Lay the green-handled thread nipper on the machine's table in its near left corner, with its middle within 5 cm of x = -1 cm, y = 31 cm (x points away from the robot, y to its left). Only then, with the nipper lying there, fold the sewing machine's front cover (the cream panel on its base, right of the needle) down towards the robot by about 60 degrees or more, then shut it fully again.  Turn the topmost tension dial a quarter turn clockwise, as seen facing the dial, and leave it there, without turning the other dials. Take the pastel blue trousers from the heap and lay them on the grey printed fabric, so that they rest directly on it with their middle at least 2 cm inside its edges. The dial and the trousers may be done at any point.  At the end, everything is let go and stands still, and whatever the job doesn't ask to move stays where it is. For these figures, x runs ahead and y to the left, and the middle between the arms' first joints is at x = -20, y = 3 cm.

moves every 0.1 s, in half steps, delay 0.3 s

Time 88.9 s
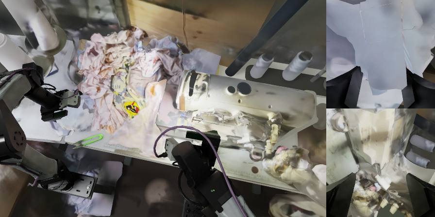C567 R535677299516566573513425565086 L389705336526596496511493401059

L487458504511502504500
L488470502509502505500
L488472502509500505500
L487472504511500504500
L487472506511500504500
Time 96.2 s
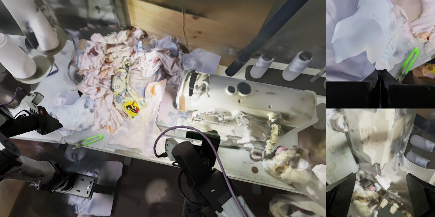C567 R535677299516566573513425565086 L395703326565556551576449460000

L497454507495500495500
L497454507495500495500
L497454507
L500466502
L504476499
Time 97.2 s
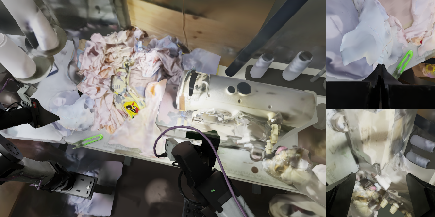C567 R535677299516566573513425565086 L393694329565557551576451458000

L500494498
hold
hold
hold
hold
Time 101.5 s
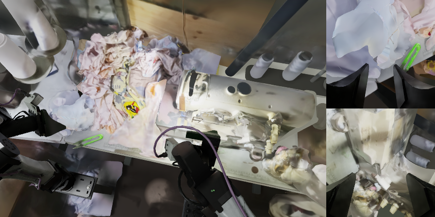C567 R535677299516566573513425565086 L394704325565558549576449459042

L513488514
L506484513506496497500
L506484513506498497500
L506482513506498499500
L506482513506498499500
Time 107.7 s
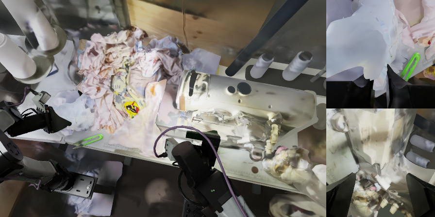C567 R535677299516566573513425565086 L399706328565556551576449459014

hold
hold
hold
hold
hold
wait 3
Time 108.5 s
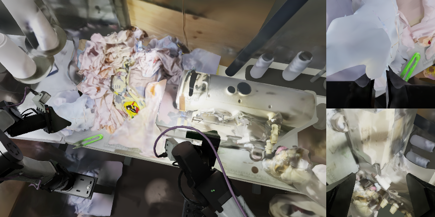C567 R535677299516566573513425565086 L399706328565556551576449459013

hold
hold
hold
hold
hold
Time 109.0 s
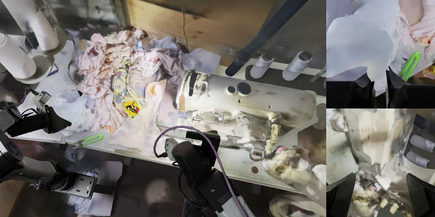C567 R535677299516566573513425565086 L400706328565557550576448460013

hold
hold
L498500502502500502495
hold
hold
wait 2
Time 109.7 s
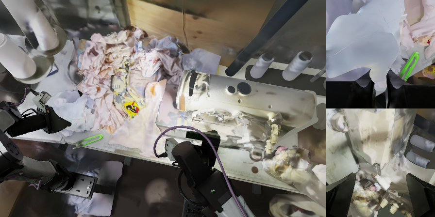C567 R535677299516566573513425565086 L400706327565557550576448460010

hold
L500488500500500500500
L500476498498500498500
L498466498
L496458499
L494454499
L492452501
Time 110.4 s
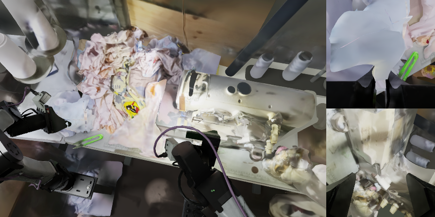C567 R535677299516566573513425565086 L400705327566557549575447461010

L488452502
L487450504
L483450507507500503500
L479450510509498505500
L483462505509498505500
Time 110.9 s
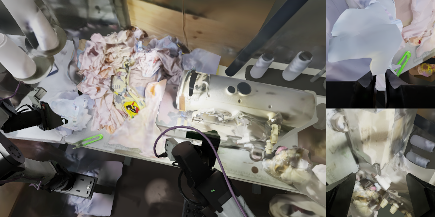C567 R535677299516566573513425565086 L399698328567557548574446461010

L488474502507498503500
L492484499506500501500
L492486501507500503500
L492486503507500503500
L492486503507500503500
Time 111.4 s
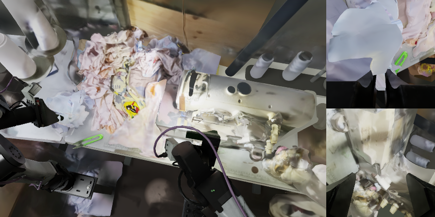C567 R535677299516566573513425565086 L397694329566557548575447461010

L492488503507500503500
L494490503
L498494502
L500496502
hold
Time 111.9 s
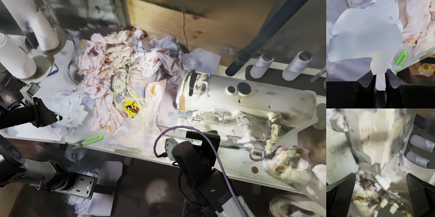C567 R535677299516566573513425565086 L396693329565557550576448460010

hold
hold
hold
hold
hold
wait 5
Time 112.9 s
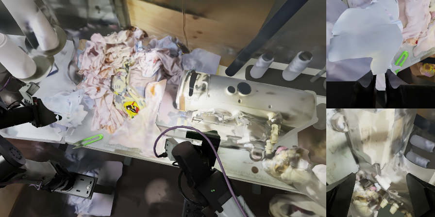C567 R535677299516566573513425565086 L396692329565557550576449459010

hold
hold
hold
hold
hold
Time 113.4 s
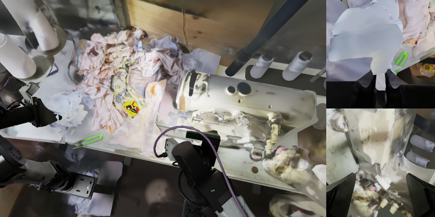C567 R535677299516566573513425565086 L396692329565557550576449459010

hold
L500506502
L501514504502500502500
L501514504
L501520504
L504526501
L506526499
L510530496498500498500
L509530494
L509530494495498497500
L507524495495498497506
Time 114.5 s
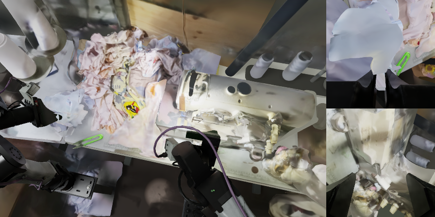C567 R535677299516566573513425565086 L396693330565557551576451458010

L506520497497498496506
L506518497498500498505
L506520497
L507520495
L503518495
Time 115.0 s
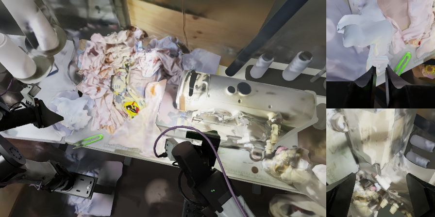C567 R535677299516566573513425565086 L396694330565556552576450458014

L502514498
L500510500
L502508498
L502506498
L502504498
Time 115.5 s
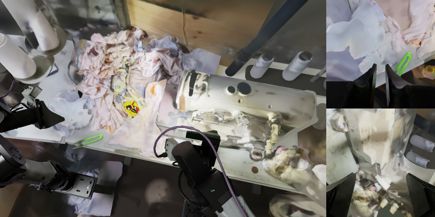C567 R535677299516566573513425565086 L396696329565556552576450459015

L502504498
hold
hold
hold
hold
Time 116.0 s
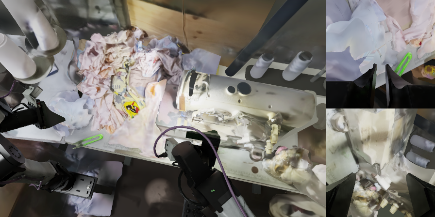C567 R535677299516566573513425565086 L397697329565556551576449459015

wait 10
L496490487497500496506
L493482473493500495506
L482476469495500497509
L473470472500500500506
L475474484
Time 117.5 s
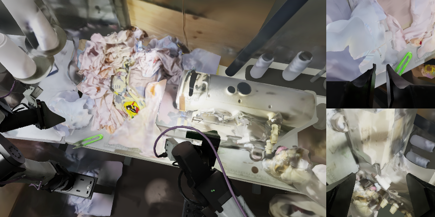C567 R535677299516566573513425565086 L397697327566556550575447461021

L476484492502496502500
L477492496502492500500
L477494498502490500500
L478498502500488500506
L480502503498484498506
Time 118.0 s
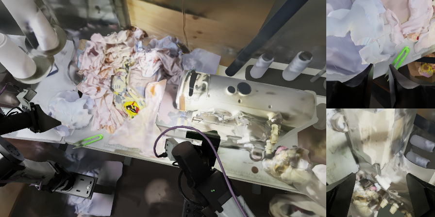C567 R535677299516566573513425565086 L393695325564557552576447463026

L481504505497482496500
L482510501493476493500
L486512498490472490500
L488508500493476493500
L489500504498484498500
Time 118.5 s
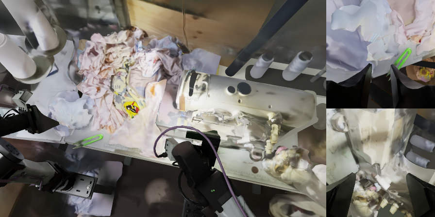C567 R535677299516566573513425565086 L391696324561557555578445470031

L487492506502490502500
L487490506505494503500
L489490504505496505500
L489490504505496505500
L490490504505496505500
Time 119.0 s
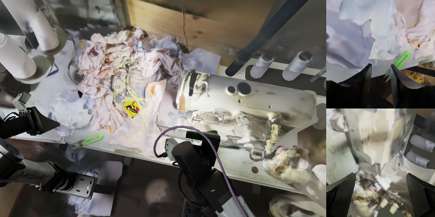C567 R535677299516566573513425565086 L391698324559557557577440480031

L492494503
L496496503
hold
hold
hold
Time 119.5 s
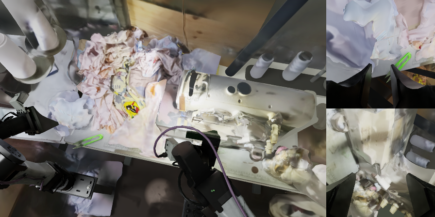C567 R535677299516566573513425565086 L389697324557557559579442481031

L502506512504502501500
L504514524505502503500
L511518527505500503505
L521520525502500500505
L520518523
L516514524
L514512524
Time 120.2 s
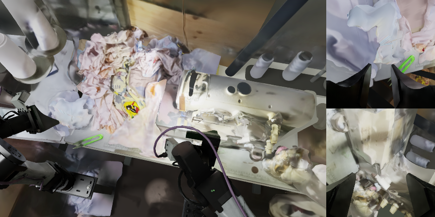C567 R535677299516566573513425565086 L390700327556557560580443481036

L516512522
L516512520
L515512518502502500500
L513510514
L512506510500502498500
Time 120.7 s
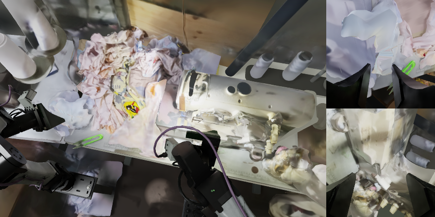C567 R535677299516566573513425565086 L393702330556557560580443481036

L511506504
L508506501498502498482
L508506501500502498482
L508506501500502498489
L508506501
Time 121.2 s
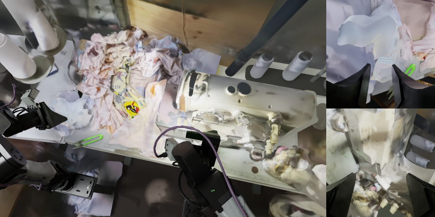C567 R535677299516566573513425565086 L394702331556557561579442481030

L508504501
L506504501
L504494499
L502486500
L500486500
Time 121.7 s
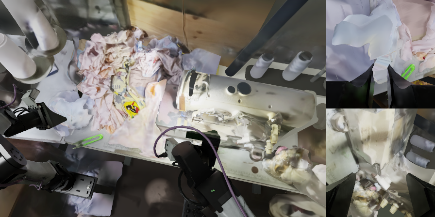C567 R535677299516566573513425565086 L395703331556557560579442481018

L500486502
L500486502500502500489
L500486502500500500489
L500486502500500500494
L498486502
L498488502
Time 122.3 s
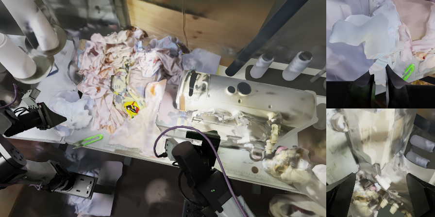C567 R535677299516566573513425565086 L395703331556557560579442481011

L498490502
L498494502
hold
hold
hold
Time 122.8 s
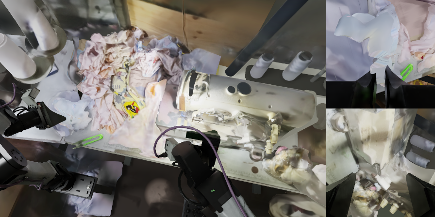C567 R535677299516566573513425565086 L395701331556557560579442481011

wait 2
L500488498500500498500
L501474496497500496500
L501464496
L501460494
L499462492
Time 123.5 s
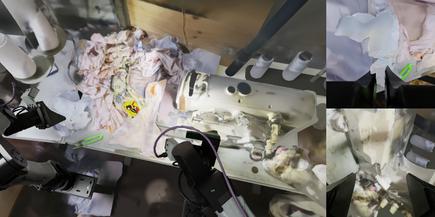C567 R535677299516566573513425565086 L395700332557557560579441481010

L495462493
L487462498500502498500
L482462501502502502500
L486476498
L495492495
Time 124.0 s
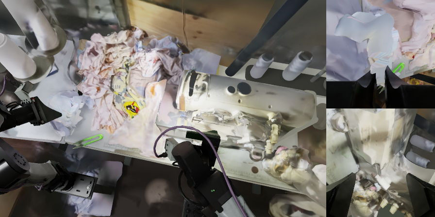C567 R535677299516566573513425565086 L394691332557557559578441481010

L500504490
L499506492
L497504494
L497504496
L497504496
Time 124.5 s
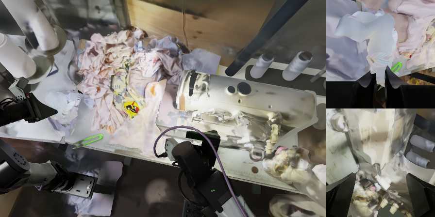C567 R535677299516566573513425565086 L392688333557557559579442481010

L500504498
L500504498
L502504500
L502504500
L502504500
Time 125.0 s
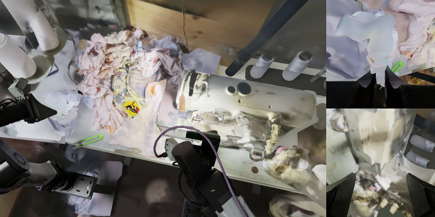C567 R535677299516566573513425565086 L392688332556557560579443480010

L502504500
L502504498
L502504498
L502504498
L502504498
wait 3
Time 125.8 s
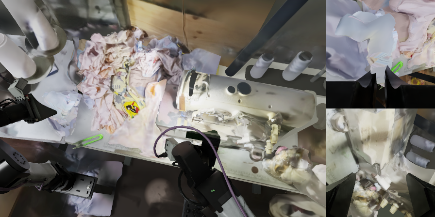C567 R535677299516566573513425565086 L392688332557557560579442480010

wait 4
L490500502
L480502503
L469504507
L462502513
L465500518505502507500
L472502517507502507500
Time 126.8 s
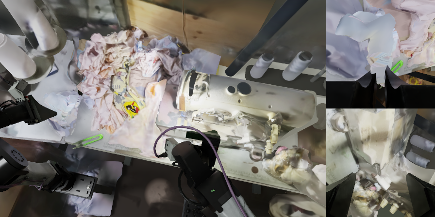C567 R535677299516566573513425565086 L390691331558557559577439482010

L480506514507502505500
L478508514507500503500
L474508515506500501500
L472508517506500499500
L469508518506500497500
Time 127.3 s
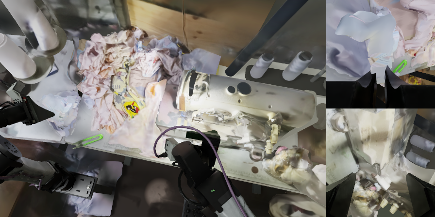C567 R535677299516566573513425565086 L387693332559556558576438482010

L467506518504500497500
L468508516504500497500
L472508513503500495500
L476506512503500493500
L476506512503500493500
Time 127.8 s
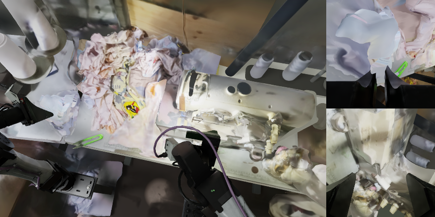C567 R535677299516566573513425565086 L383696334562551560572432483010

L478508512503500493500
L477510510501500494500
L479508508
L479510508502502502500
L477512508502502502500
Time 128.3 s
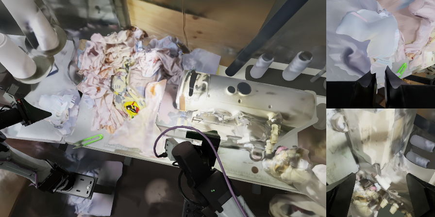C567 R535677299516566573513425565086 L382698334565545561565426485010

L477514508
L479512508
L483508505501504508500
L483508505500504510500
L485508505499504508500
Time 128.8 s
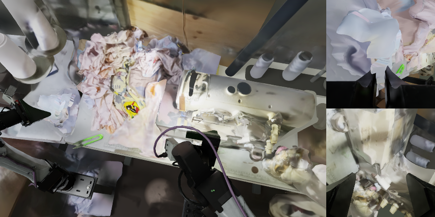C567 R535677299516566573513425565086 L380700335567541562561422485010

L484508503499504508500
L486508502499502508500
L491508497497502507500
L495508497497502507500
L495508497497502505500
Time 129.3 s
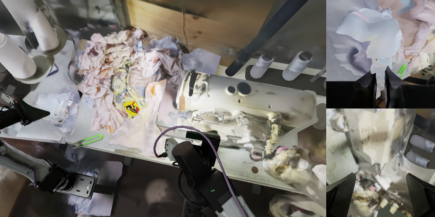C567 R535677299516566573513425565086 L379699336567541562562423483010

L495506497
L498504498
L500504498
hold
hold
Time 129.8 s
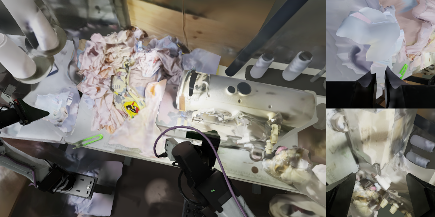C567 R535677299516566573513425565086 L378700336567543561563424484010

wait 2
L500506498
L501510496
L501512494
L502514489
L504514485
L505512483
L509512480
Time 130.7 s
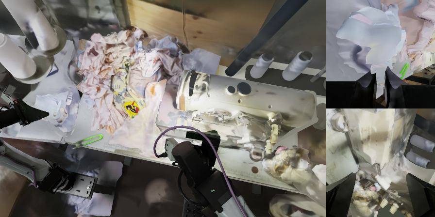C567 R535677299516566573513425565086 L377701335566543561564425484010

L511510480
L515510483497500494500
L518506487497500492500
L519502491496500490500
L519496493498500490500
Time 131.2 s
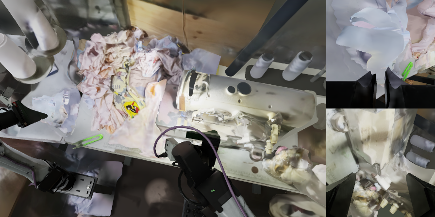C567 R535677299516566573513425565086 L376702334565545562567427483010

L517494495498498490500
L517492495498498490500
L514492498498498490500
L510490500501498492500
L509488503501498494500
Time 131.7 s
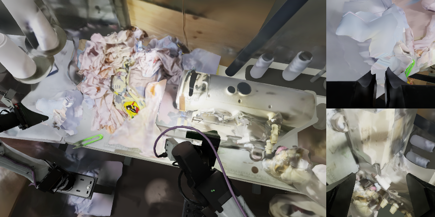C567 R535677299516566573513425565086 L377704332566546560566427483010

L509490503501498494500
L505490503
L502492502
L500494502
L500496502
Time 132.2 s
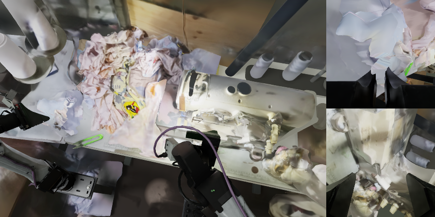C567 R535677299516566573513425565086 L378703332566544560565426484010

hold
hold
hold
hold
hold
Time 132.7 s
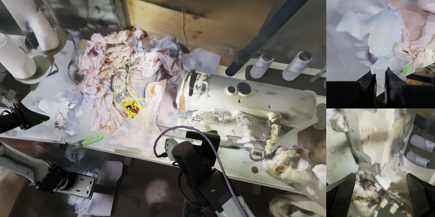C567 R535677299516566573513425565086 L378703332566543561564425484010

hold
R469500495495500507492
R439498490490498514492
R421494487489500520495
R417494490488504524492
R421496489488508526492
R417496490489506528495
R437498490490506524500
R434502495488506524494
